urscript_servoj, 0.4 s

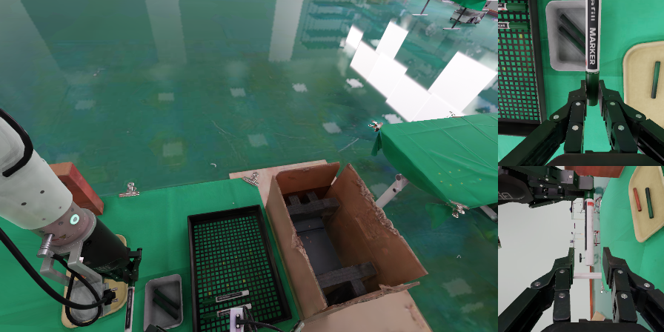R joints 12 -66 -38 62 -16 -50 15, 285 82 207, 58 81 -9, -2 -9 -100, 31. L joints -115 73 106 -62 77 75 45, 404 144 203, -5 -7 -100, -7 100 -7, 13. Camera 221 -57 778, 63 -18 -75, -19 -98 7
servoj([0.2122, -1.1598, -0.6666, 1.0842, -0.2742, -0.8749, 0.2684]) # right
rq_move(172) # right
servoj([-2.0147, 1.2736, 1.8506, -1.0844, 1.3388, 1.3129, 0.7899]) # left
rq_move(219) # left

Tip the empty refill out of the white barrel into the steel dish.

servoj([0.2276, -1.0729, -0.6056, 1.0464, -0.2957, -0.9732, 0.1627]) # right
rq_move(170) # right
servoj([-2.0019, 1.2677, 1.8145, -1.0807, 1.3594, 1.3310, 0.2446]) # left
rq_move(255) # left
